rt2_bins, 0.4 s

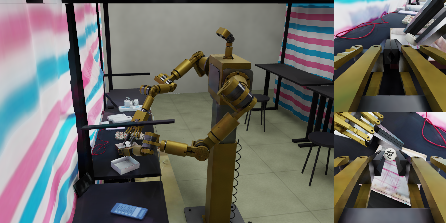R 587 127 48, 47 47 -75, 73 -68 3, 22. L 629 149 23, 41 -83 -38, -89 -45 1, 1. Camera 517 1775 860, -10 -93 -34, -99 11 0

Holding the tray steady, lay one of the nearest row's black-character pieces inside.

0 128 128 116 128 128 128 223 128 128 128 128 128 128 255
